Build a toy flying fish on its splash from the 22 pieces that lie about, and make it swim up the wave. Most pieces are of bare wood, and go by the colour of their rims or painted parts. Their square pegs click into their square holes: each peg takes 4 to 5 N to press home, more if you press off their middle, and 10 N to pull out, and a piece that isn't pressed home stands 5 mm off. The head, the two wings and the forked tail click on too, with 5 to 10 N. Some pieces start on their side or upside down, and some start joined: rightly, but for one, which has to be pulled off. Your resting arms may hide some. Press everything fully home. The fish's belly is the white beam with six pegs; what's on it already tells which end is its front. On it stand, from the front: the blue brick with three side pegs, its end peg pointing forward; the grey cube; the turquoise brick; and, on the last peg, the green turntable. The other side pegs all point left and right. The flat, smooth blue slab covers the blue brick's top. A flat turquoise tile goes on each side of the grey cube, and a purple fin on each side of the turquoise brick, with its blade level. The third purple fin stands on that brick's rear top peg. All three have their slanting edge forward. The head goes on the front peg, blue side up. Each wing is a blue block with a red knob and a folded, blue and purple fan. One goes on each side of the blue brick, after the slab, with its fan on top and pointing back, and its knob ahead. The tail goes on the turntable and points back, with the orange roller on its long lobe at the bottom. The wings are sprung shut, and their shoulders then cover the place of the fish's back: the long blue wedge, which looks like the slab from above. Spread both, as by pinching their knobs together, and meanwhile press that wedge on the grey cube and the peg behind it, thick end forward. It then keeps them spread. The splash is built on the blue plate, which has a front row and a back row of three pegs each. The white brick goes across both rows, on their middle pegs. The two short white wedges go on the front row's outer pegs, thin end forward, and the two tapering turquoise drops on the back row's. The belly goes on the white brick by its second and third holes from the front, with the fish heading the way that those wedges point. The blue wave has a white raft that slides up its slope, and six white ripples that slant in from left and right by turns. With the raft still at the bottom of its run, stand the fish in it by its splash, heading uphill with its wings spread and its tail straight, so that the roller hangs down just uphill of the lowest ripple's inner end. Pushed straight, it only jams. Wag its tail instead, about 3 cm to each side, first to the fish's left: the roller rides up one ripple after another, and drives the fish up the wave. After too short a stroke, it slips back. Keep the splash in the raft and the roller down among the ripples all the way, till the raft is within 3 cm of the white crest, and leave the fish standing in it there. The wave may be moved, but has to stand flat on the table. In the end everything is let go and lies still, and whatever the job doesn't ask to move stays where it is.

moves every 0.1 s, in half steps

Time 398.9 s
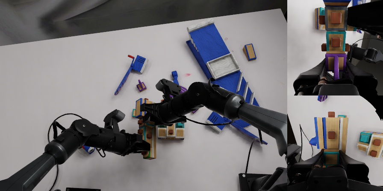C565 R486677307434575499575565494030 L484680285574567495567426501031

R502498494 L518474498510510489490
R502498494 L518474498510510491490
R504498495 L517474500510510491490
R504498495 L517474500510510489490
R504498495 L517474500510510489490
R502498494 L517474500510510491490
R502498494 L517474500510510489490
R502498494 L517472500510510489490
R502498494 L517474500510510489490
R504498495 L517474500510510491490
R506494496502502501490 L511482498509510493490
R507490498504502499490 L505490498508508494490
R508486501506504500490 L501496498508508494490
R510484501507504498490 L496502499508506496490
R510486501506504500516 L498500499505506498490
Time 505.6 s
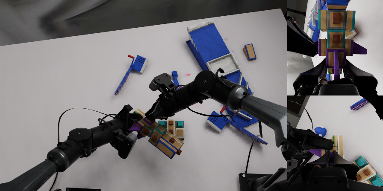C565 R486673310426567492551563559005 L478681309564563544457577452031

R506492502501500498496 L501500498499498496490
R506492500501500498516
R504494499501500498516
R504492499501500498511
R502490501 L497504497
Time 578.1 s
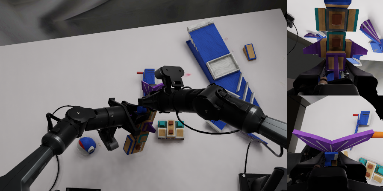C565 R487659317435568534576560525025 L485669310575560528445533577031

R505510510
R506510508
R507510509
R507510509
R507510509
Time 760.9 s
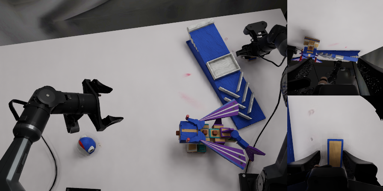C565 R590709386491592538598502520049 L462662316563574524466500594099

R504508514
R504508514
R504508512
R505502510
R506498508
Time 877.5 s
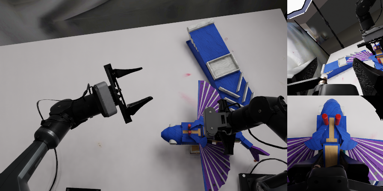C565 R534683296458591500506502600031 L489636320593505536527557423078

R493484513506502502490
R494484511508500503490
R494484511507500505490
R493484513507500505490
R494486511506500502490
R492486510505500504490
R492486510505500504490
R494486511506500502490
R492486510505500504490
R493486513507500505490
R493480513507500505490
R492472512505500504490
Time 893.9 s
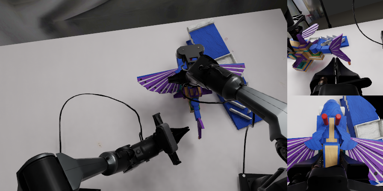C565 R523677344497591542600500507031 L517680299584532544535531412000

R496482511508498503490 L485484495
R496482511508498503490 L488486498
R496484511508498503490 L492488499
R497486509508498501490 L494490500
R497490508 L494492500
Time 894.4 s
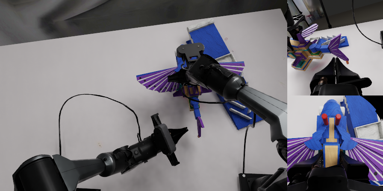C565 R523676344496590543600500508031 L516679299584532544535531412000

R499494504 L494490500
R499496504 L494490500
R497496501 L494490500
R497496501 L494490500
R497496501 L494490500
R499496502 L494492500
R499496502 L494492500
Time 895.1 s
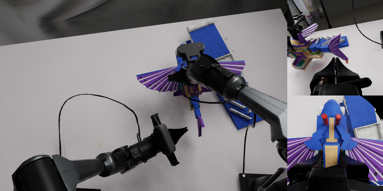C565 R523675345497590544600500508031 L516679299584532544535532412000

L496492501
L496492501
L496492501
L496494501
L496494501
L498494499
L498494499
L498494499
L498494499
L498494499
L498494499
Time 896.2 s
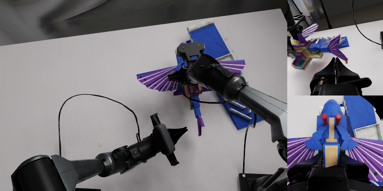C565 R523675345497589545600500508031 L516679299584531545535531412000

L497496501
hold
hold
hold
R500476500
R500450500
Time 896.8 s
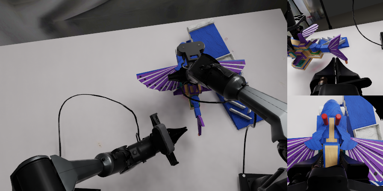C565 R523675345497589545600500508031 L515678299584531545535531412000

R516440502502498501490
R533442503503494503490
R555454507505490504490
R573460511506488502490
R571468510506488502490
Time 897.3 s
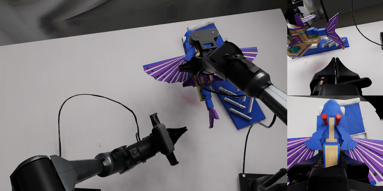C565 R532661347492586550599501513031 L515678299584530545535531412000

R567476513507486505490
R569480516511484506490
R564484516512484508490
R567486519512482508490
R569488520514482509490
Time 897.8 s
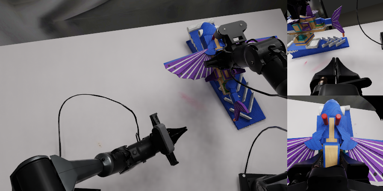C565 R548658350485583553597503523031 L515678299584530545535531412000

R565488521514482509490
R562502522516484510490
R563514524518484510490
R557518524516486510490
R533522522512492508490 L507508517496502499540
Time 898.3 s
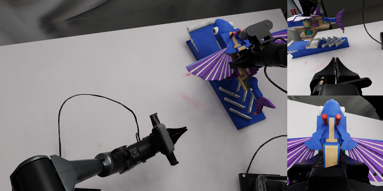C565 R563660352476578557593503535031 L515678299584530545535531412006

R510526520507498509490 L513516536492504497540
R498522516503502510490 L522526559490504499540
R494516511501502509490 L529532569488506498540
R495508509501502509490 L528532565488506498540
R497504509501504509490 L528534565488506498537
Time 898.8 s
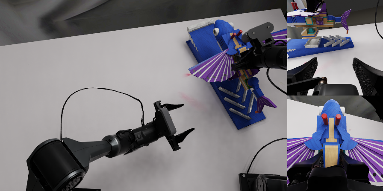C565 R564662353474577558593503538031 L519683311586531540534524409085

R497504509501504509490 L529536568488506498521
R497504509499504508490 L526534564487506500507
R497504509499504508490 L524532559487506500500
R495504509499504508490 L522530552489504500500
R495504509499504508490 L518532546491504501500
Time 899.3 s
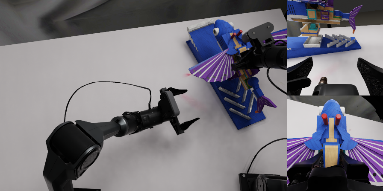C565 R564662353474577558593503538031 L524687322588532535531517406098

R495504509499504508490 L513530541493502502500
R495504509499504508490 L511528534492502504500
R495504509499504508490 L509522522495502502500
R497502509501504509490 L506520519
R497500508502504507490 L504518518497500503500
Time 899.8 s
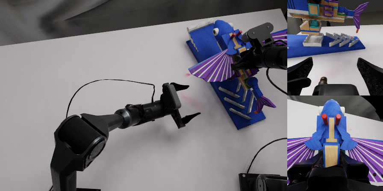C565 R563663354473577558593504537031 L526690328589532532529514405098

R497498508502504507490 L505518521
R498500506500504506490 L505518521495500502500
R498502506500504506490 L505520521
R498502506500504506490 L503520520
R498502506 L503518516
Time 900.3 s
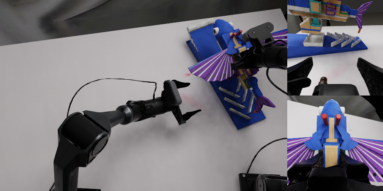C565 R564663354473577559593504537031 L527691331590532530528512405098

R498500506 L500514511
R498502506 L500514506
R498500506 L500514506
R498500506 L500512506
R499500504 L500512506
R499500504 L500514506
R499500504 L500514506
R499500504 L500514506
R499500504 L500512506
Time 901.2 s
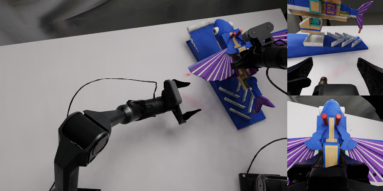C565 R563663354473576559593505537031 L527691332590533530528511405098

R499500504 L500512506
L500510506
L501508504
L501508504
L499508504
L499508504
L501508504
L501508504
L499508504
L499508504
L499508504
L501508503
R501504498 L499510504
R499508496 L499508504
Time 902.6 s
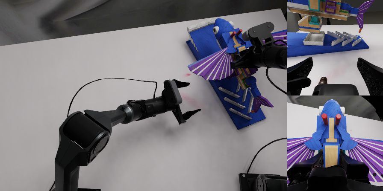C565 R563663355472576559593506536031 L527692332589533531528511405098

R498512493 L501506503
R498512493501500498490 L501504503
R498508495 L501504503
R497500497 L501504503
R497498497 L501504503
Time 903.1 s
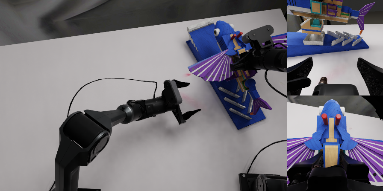C565 R564665354473576559594507534031 L527692332589534531528511405098

R497496497 L501504503
R497496497 L499504502
R495496496
R494496498
R495496496
R495496496
R495496496
R497496497
R496494499
R494496498
R494500498
R494506500
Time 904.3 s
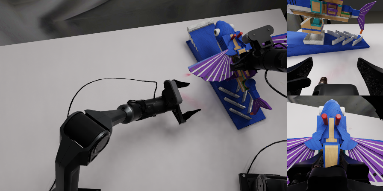C565 R564665354473576559594507534031 L527693332589534531528511405098

R493512502
R493516502
R491518501
R491520501501494498490
R491520501501494498490
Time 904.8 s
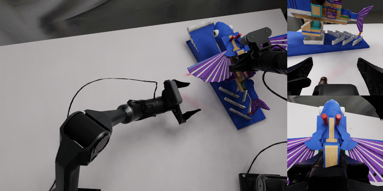C565 R563668355473575560594506534031 L527693332589534531528511405098

R491518501
R492516499
R492512499
R492510497
R492510497499496497490
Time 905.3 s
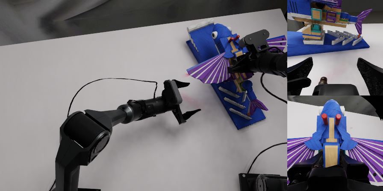C565 R563671355473575560594506534031 L527693332589534531528511405098

R492512497
R491512497
R496510494
R498508493
R501508492497496497490
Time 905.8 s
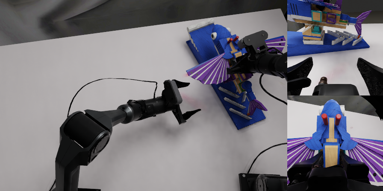C565 R563672355473575560594506535031 L527693332589534531528511405098

R503508491
R505508491
R508510490
R506510489497496497490
R507510487497496497490
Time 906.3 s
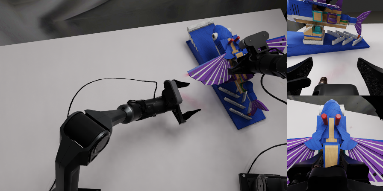C565 R564672355473575560594505535031 L527693332589534531528511405098

R508510488497496497490
R510510489
R513510488498498495490
R515512486496498494490
R508510488494498492490
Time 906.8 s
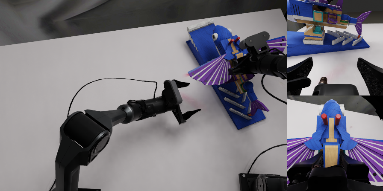C565 R564672355473575560593506535031 L527693332589534531528511405098

R503510491491498488490
R501508492491498488490
R498508493493498489490
R498508493493498491490
R494508494493498491490
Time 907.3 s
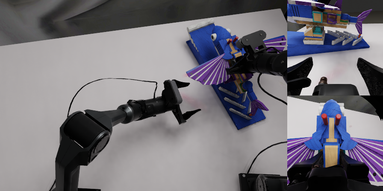C565 R563672355477578559594502534031 L527693332589534531528511405098

R491508495493498491490
R496508494494496492490
R498508493494496494490
R498508493495496496490
R498508493495496496490
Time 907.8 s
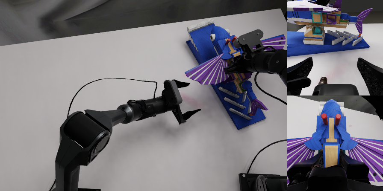C565 R562672355479579558594501534031 L527693332589534531528511405098

R500508494495496496490
R500508494495496496490
R499508491495496496490
R499506491495496496490
R499506491495496496490
R499506491495496496490
R499506491495496496490
R501506492495496496490
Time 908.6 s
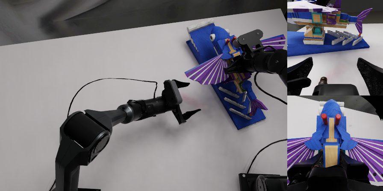C565 R562672356479579558594501534031 L527693332589534531528511405098

R499506491497496497490
R501506492497496497490
R499510491497496497490
R499514491495496496490
R498518493494496498490
R498520493494496498490
R496524492494496498490
R496526492
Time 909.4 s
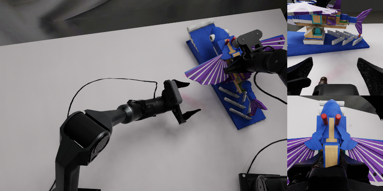C565 R562673356479579557594501534031 L527693332589534531528511405099

R497522490
R497520490
R497516490
R497516490
R498516489
R498516489
R498516489
R498516489
R498516489
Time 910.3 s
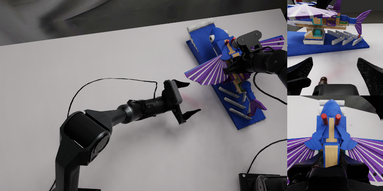C565 R562674356479579557594501534031 L527693332589534531528511405099

R497514490
R497514490
R497512490
R497512490
R497512490
R499512491
R497512490
R499510491
R499510491
R497510490
R499510491
R499510491
R497514490
R498518489494498500490
R498522489492498499490
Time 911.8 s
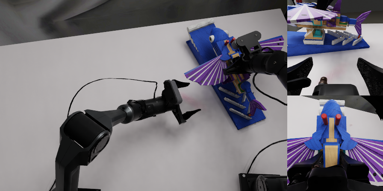C565 R562674356479579557594500534031 L527693332589534531528511405099

R496524488492498499490
R496522488492498499516
R498520487492498499516
R500520487492498499513
R498520487492498499500
